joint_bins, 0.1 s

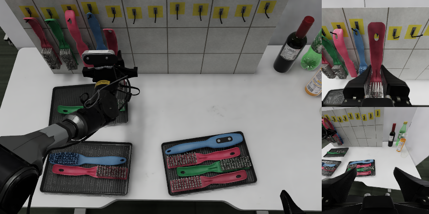R joints 7 1 -29 4 64 0, 102 -283 259, 86 16 -48, 13 -99 -10, 99. L joints -28 101 -56 -51 -37 38, 477 166 230, 97 1 -26, 1 -100 -1, 23. Camera -6 -2 853, 46 4 -89, 3 -100 -3

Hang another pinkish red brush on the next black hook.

128 128 128 128 128 128 255 129 130 126 130 129 126 0
